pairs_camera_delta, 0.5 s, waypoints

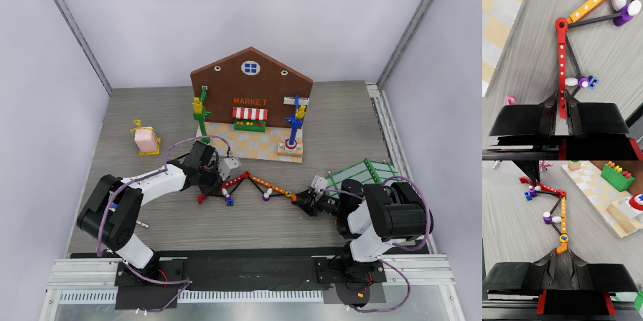R 188 130 1014, -83 -25 49, 48 -77 42, 24. L -83 96 1034, 49 19 85, 47 76 -45, 12. Camera 966, -2 -50 -87

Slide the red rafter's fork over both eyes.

R: position x=+3 y=-1 z=-6 rotation rx=+0.2 ry=+0.1 rz=+0.1 grip=-24 | L: position x=+0 y=+1 z=+0 rotation rx=-0.1 ry=-0.1 rz=+0.1 grip=-12
